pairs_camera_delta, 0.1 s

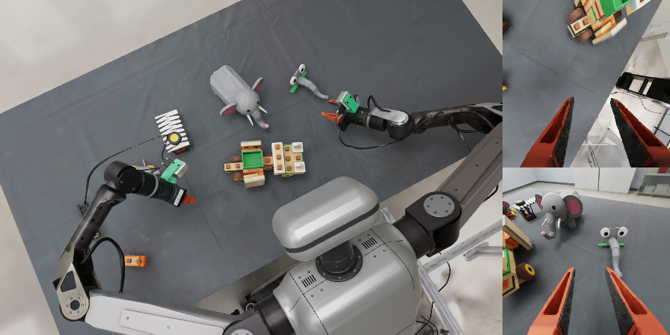R 250 -186 1223, -75 -32 58, 53 -82 23, 42. L -185 84 1073, 49 25 84, 77 33 -55, 50. Camera 1281, 0 -21 -98

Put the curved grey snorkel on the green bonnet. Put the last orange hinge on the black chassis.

R: position x=+4 y=-6 z=+10 rotation rx=+0.4 ry=+0.0 rz=+1.1 grip=+1 | L: position x=-7 y=+8 z=+3 rotation rx=+1.4 ry=+0.7 rz=+1.5 grip=+1
